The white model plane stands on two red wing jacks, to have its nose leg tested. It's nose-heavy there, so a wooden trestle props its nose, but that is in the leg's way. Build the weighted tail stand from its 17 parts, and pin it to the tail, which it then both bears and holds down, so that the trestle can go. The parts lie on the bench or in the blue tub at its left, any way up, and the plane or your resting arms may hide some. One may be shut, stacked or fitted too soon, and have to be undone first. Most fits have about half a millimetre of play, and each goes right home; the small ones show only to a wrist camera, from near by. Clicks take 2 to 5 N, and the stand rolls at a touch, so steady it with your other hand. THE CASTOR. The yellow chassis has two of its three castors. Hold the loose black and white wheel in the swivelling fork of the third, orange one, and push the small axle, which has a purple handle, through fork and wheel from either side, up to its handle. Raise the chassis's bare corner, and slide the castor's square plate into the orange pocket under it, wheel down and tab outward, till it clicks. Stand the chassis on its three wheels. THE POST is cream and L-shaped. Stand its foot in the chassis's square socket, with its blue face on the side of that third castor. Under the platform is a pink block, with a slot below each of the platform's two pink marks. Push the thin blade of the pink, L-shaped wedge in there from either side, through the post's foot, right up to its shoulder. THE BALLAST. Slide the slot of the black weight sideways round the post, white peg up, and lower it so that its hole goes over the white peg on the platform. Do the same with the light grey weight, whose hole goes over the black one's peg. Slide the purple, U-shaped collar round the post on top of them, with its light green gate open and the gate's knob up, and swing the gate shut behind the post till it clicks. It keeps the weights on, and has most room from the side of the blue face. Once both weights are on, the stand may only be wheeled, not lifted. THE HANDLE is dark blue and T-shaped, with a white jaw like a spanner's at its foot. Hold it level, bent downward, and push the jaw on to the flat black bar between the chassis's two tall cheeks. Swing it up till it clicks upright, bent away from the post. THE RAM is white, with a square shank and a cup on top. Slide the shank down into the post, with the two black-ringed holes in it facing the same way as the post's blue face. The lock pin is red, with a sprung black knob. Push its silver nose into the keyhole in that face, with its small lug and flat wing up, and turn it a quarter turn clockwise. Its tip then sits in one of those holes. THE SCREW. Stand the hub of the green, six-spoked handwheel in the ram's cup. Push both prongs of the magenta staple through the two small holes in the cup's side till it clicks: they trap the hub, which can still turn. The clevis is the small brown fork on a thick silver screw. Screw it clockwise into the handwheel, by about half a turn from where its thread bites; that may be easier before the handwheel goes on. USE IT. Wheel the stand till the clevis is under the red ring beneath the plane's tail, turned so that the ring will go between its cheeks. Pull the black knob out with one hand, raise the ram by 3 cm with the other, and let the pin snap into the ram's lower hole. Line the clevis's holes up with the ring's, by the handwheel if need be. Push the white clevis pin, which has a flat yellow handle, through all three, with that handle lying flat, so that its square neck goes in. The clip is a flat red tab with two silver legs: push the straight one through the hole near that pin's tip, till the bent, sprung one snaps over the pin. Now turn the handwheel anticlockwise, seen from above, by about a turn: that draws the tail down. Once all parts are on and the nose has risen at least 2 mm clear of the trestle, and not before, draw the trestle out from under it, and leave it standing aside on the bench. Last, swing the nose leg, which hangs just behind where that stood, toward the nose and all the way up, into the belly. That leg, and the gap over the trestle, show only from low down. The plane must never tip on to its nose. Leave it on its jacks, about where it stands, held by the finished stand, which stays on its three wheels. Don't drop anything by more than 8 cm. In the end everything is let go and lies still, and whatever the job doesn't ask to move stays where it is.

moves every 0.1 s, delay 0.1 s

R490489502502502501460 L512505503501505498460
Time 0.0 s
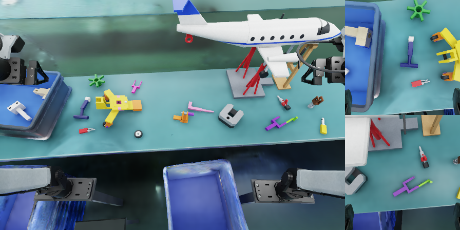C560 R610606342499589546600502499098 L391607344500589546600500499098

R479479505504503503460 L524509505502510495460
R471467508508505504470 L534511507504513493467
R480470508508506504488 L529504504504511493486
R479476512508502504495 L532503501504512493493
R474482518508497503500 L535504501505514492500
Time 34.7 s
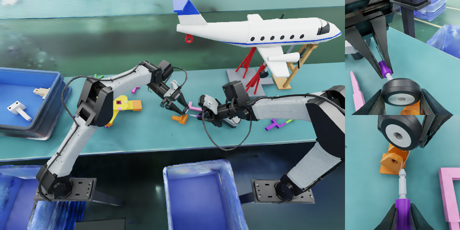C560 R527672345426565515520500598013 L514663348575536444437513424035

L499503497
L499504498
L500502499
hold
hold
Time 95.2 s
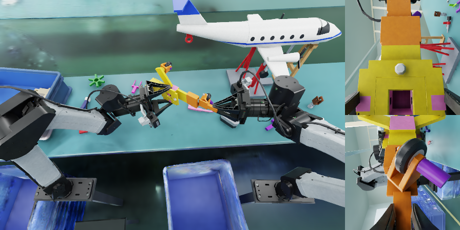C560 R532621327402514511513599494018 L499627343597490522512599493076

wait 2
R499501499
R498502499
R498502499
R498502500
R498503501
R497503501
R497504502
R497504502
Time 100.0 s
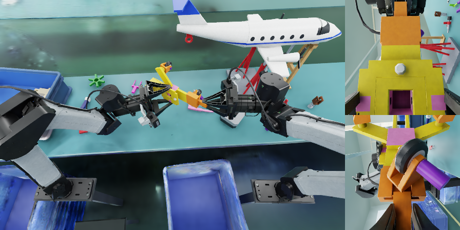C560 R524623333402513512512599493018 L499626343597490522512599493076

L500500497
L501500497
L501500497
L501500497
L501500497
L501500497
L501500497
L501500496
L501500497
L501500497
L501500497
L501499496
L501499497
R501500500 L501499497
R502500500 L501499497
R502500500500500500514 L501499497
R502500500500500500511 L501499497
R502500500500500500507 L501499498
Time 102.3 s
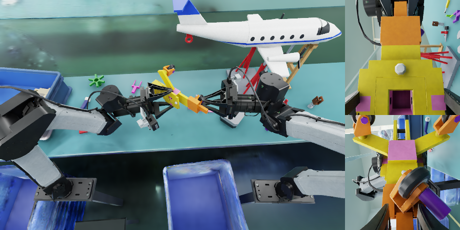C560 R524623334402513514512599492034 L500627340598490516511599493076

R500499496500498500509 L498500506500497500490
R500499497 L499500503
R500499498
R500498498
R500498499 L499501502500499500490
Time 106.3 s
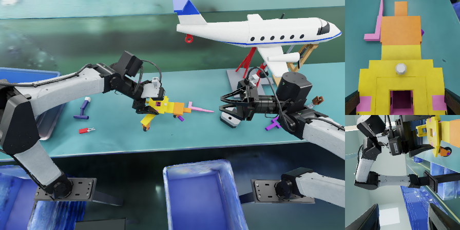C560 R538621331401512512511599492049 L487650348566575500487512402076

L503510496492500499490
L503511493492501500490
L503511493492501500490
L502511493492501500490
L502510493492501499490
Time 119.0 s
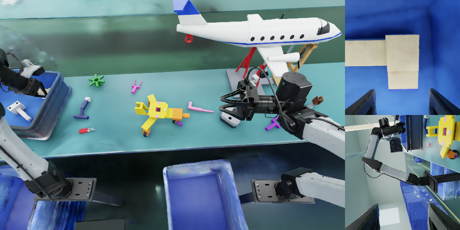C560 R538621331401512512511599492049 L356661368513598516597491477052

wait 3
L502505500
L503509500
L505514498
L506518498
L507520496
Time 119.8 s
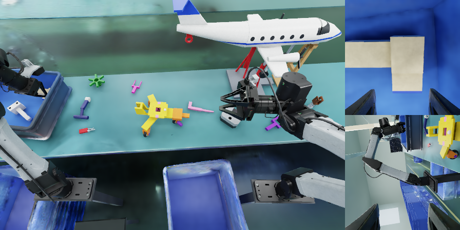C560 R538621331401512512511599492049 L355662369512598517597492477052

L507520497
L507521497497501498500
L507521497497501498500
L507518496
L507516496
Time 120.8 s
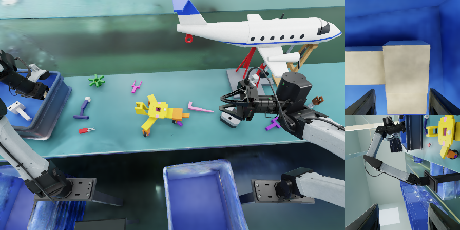C560 R538621331401512512511599492049 L356669369512598516597492477052

L506512495
L506510495
L506510495
L506510495
L506510495498501499484
L504507496498501499484
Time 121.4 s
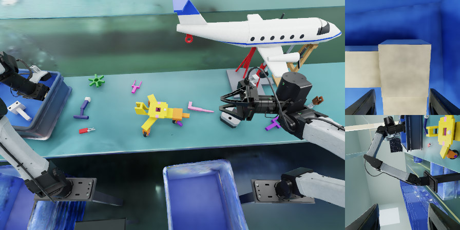C560 R538621331401512512511599492049 L357671369513598515597491477048

L502504498499501499492
L501502499
hold
hold
L500501500500500500486
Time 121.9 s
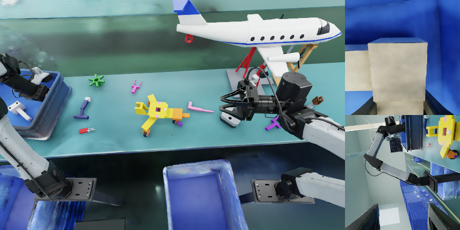C560 R538621331401512512511599492049 L358672368513598514597490477036

L500500500500500500486
L500500500500500500489
L500500500500500500489
L500500500500500500489
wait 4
R496503503508497497540 L499486499500499501490
R491506506515494494540 L498472499500499502490
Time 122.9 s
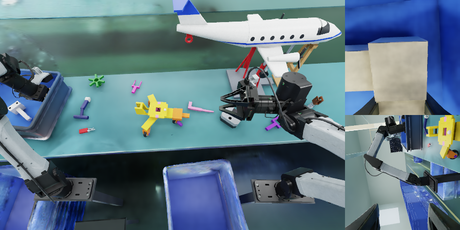C560 R538621331402513512512599492059 L358672368513598514597490477033

R487504510522491493528 L494458504504496509490
R485495513530489495510 L488446512511494516490
R487490509527490497505 L487445515513494517490
R485492505527489497500 L488436517517492519490
R483493503528488497500 L490437516518490519490
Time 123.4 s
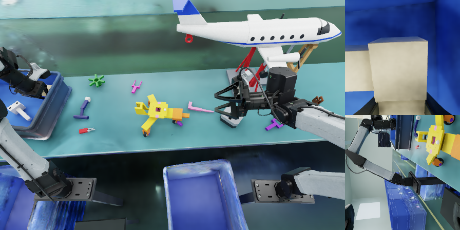C560 R535627335402520507521597509097 L357664369504599516598499480033

R486492503524490498500 L493449512515491515490
R486493501524489498500 L499451511515490513490
R484494499525488498500 L502451514517488513490
R485493499523489499500 L503455512515490511490
R485494499523490500500 L509454516517489510490
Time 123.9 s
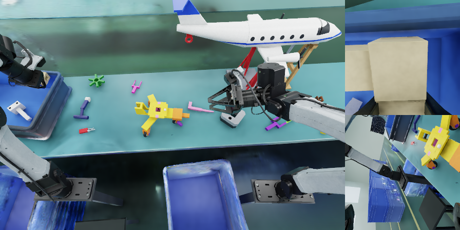C560 R530628335403525499523591534097 L358651376486594532598518489033

R484495500523489499500 L513456520519488509490
R483496500521489499500 L516458523519489508490
R484497503522489499500 L525457528522490505490
R484497505522490500500 L526461523520489503490
R483498507521489500500 L526465521520488503490
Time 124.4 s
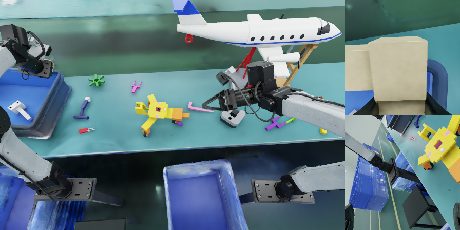C560 R526630334404528493520582554097 L367644386476585547596527501033

R485497505518491500500 L518469515517489502490
R485498508518490501500 L519470513517489501490
R483500511519489501500 L521469514518488500490
R481503514519488501500 L528468517519489500490
R484501509516490501500 L521470512516491500490
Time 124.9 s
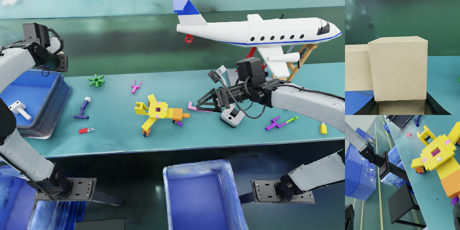C560 R521634338406532488516571569097 L380642395471576558596526513033

R484501510517489502500 L520473509516490498490
R483503513518489502500 L522475509516489497490
R480507516519487502500 L529475512518489496490
R484505511516489502500 L522476509515491497490
R483506512517489504500 L521480506514491496490
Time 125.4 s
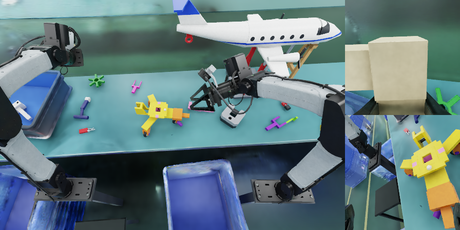C560 R516640343409536482508560580097 L394638401471566569596519522033

R482507513517488504500 L523482506515491495490
R479511515517487504500 L531482507517491494490
R483507509514489504500 L523484504513492495490
R481506511514489505500 L522486502512492494490
R478506514513489505500 L524487502513491493490
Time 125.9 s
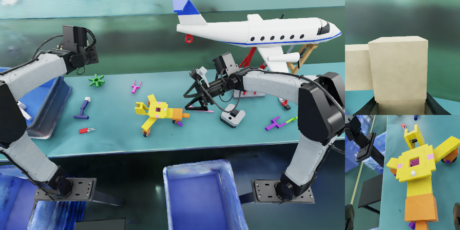C560 R511646349410539478499547588097 L408635404473557578596508528033

R474510518513489506500 L531486502515491491490
R481507509510491505500 L536487500515492490490
R488499502506493504500 L534486497515492489490
R492492498504495504500 L530486496515491489490
R492489499504496504500 L530486494515491487490
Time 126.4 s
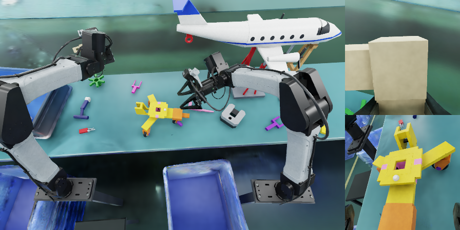C560 R506652354412540475491538592097 L426633405476547585595491531033

R493492498502496504500 L531486492515492487490
R493492498502496504500 L528487492513492487490
R494494497501497503500 L528487490513492487490
R497497497 L528486488514493485490
R498499498 L526486487513493486490
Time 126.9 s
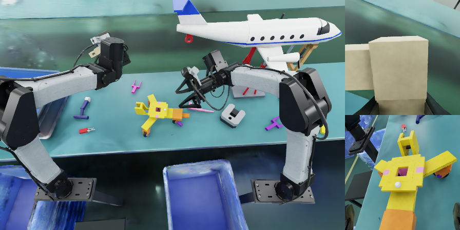C560 R505649354411538474488535593097 L443631402481536591591470530033

L526487485512494485490
L526487484512494484490
L523488484511494485490
L524489482510494484490
L524489480511494483490
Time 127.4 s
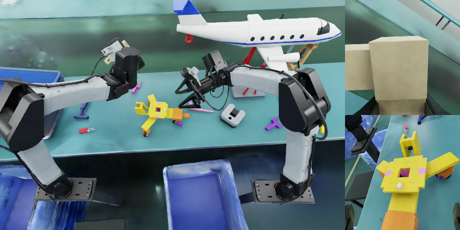C560 R504649353411537473487535593097 L458629396486526596583450525033

L520489482510494484490
L520490479509495484490
L520489477509495482490
L517490480508495484490
L518491478508496483490
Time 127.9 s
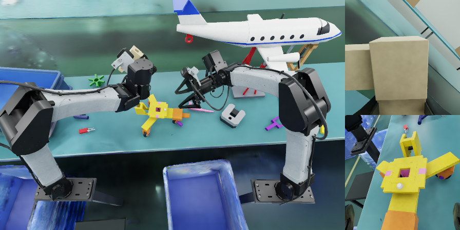C560 R504649353411537473487535593097 L471627387491517598570431519033

L518492476508496482490
L515493477507496484490
L516493474507496482490
L514494471507495480490
L510494476506495483490
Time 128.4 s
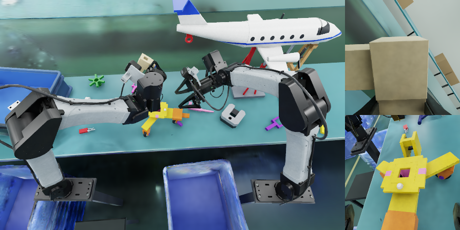C560 R504649353411537473487535593097 L482626377495510599553416511033

L510495473505495482490
L509495470506494479490
L505495477505494483490
L504498474504494482490
L503498473504494480490
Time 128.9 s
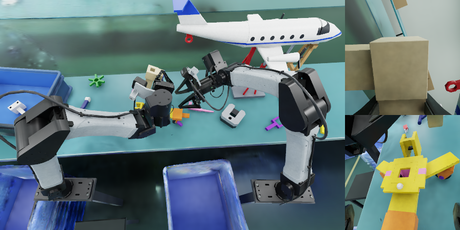C560 R504649353411537473487535593097 L490626365496504600532405505033

L500497478503494483490
L502497478503496484490
L499497480503496485490
L500498480503496486490
L500499483502496488490
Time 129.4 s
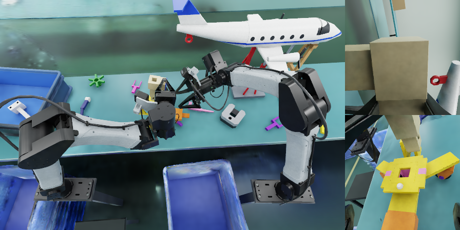C560 R504649353411537473487535593097 L492626355495501600511401501033

L499501488501497492490
L498503492500497494490
L498503494500498496490
L499503495501498497490
L499504495
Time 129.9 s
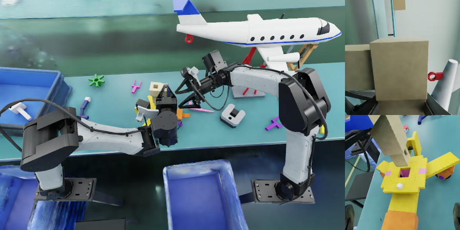C560 R504649353411537473487535593097 L494628351494500600503400500033

L499505495500499499490
L499503495
L499499497
L498497498
L498497499
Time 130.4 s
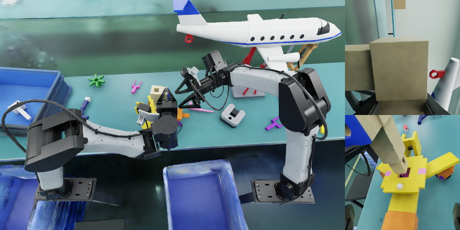C560 R504649353411537473487535593097 L494631349495500600502400500033

L498497499
L498497499
L498497500
L499497500
L499497500
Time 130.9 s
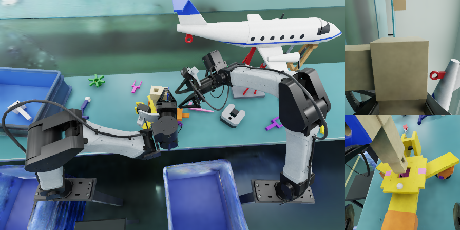C560 R504649353411537473487535593097 L494631349494500600502400500033

L500496500
L500497500
L500496500
L500496500
L500496500
L500498500
L500500500501500498490
L500501500
L500504501
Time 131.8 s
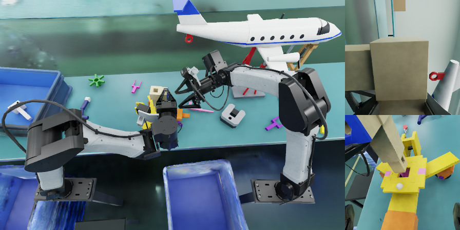C560 R504649353411537473487535593097 L494630349493500600500400500033

L500506501
L500506500
L500507500
L500507501
L500507501
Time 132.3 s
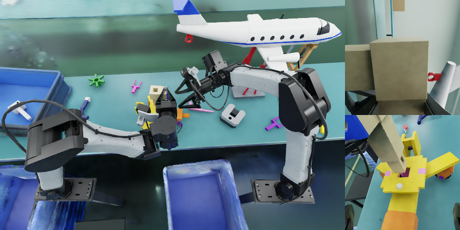C560 R504649353411537473487535593097 L494630349493499600498400499033

L500506500
L499503500
L499502500
hold
hold
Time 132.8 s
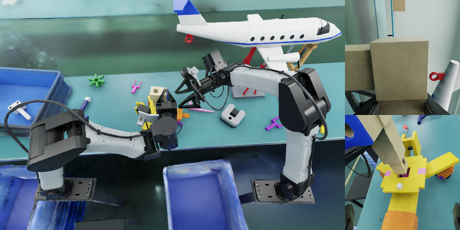C560 R504649353411537473487535593097 L494631349493499600500400499033

hold
hold
L499501499
L499502499
L500502499
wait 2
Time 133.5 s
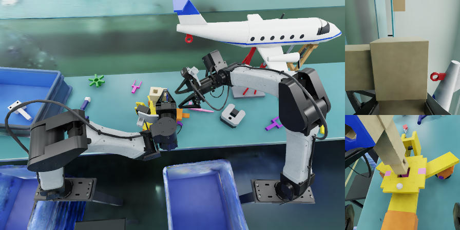C560 R504649353411537473487535593097 L493632349493499600500400499033

hold
hold
L500500500
L500501501
hold
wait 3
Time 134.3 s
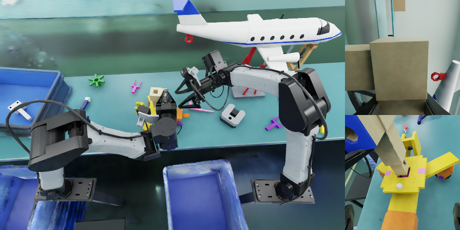C560 R504649353411537473487535593097 L493632349493499600500400499033

hold
L500500500
L500501499
hold
L500502499
L500503499
L500503499
L500503499
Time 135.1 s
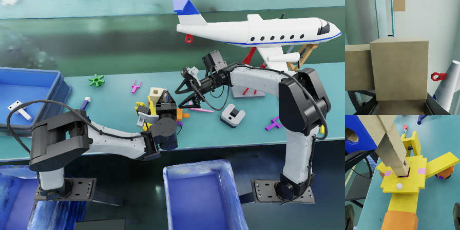C560 R504649353411537473487535593097 L493633349493499600500400499033

L500502499
L500502499
L500502499
L500503499
L500503499
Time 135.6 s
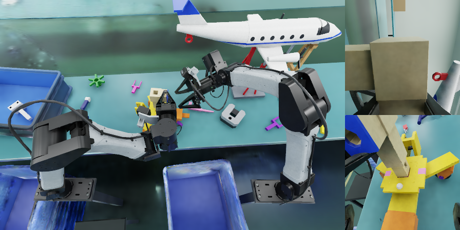C560 R504649353411537473487535593097 L493633349493499600500400499033

L500503499
L500502499
hold
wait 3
L500504500
L500507501
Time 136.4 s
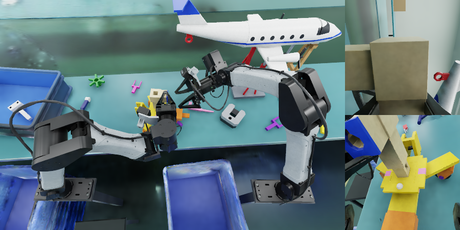C560 R504649353411537473487535593097 L493634349493499600500400499033

L500510502500500501490
L499510502
L499509502
L499509503
L500509503499500502490
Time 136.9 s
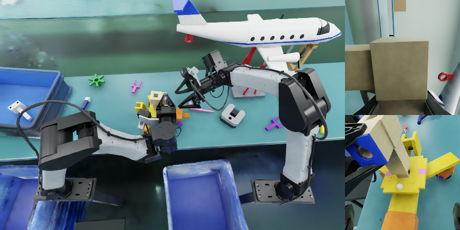C560 R504649353411537473487535593097 L493638349493499600500400499033

L500510502
L499507502
L499507502500500501490
L499507502
L499506502499499502490
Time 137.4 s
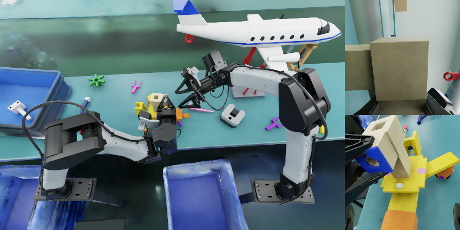C560 R504649353411537473487535593097 L493641349493499600501400499033

L499507503
L499506503
L499505502
L499505502
L499505503
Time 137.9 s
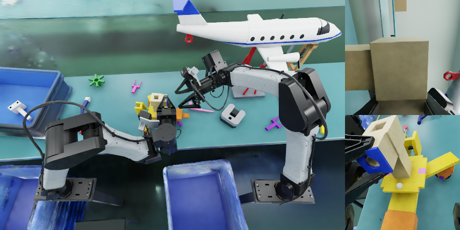C560 R504649353411537473487535593097 L493641349493499600502400499033

L499505502
L499505502
L499505501
L499505501
L499505501
L499505502
L499505502
L499505501
L499505501
R512509504504504494460 L500502500
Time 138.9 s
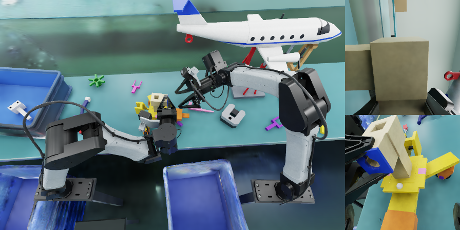C560 R504649353411537473487535593097 L493641349493500600502400500033

R524518508509507489460 L502498498500501500490
R524517507509507489470 L501498499
R532516507511508487487 L501499499500500500514
R539516509513510485494 L501499499500500500510
R534512508511508487500 L501498499500500500506
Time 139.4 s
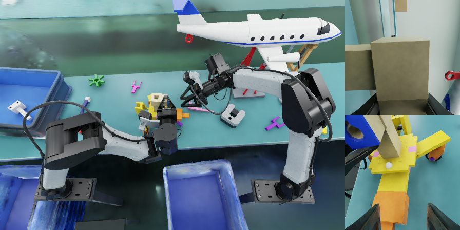C560 R510656354415549482496529596046 L493641349493500600503400500040

R535514509512509486500 L501497499500501499520
R538518508512509485500 L501497499500501499521
R545522508514511483500 L501497499501501499511
R547521511515512482500 L501496499
R545520507513511483500 L500497488500500500500
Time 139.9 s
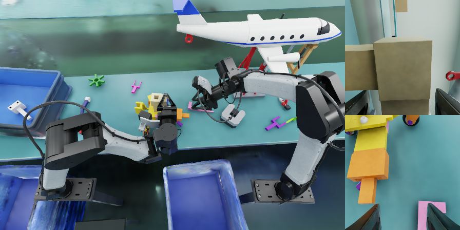C560 R522663356424565499512515598046 L493641349493500600502400500064

R540518504510509484500 L499499480500499501500
R533515502507507488500 L498499478
R523509502506505492500 L496496481
R516503502504503495500 L495496484
R511499501503502497500 L496496486
